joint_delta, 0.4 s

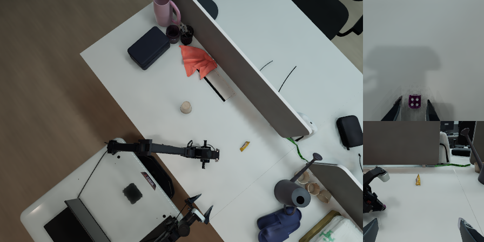R joints 1 1 1 0 -5 2, 246 -288 156, 100 9 -4, 9 -100 -4, 88. L joints -44 140 117 -29 -1 2, 443 -124 17, 41 -42 -81, -71 -70 0, 26. Camera 313 4 1383, 9 11 -99, 77 -64 0

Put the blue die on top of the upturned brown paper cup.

L499461482475498496501
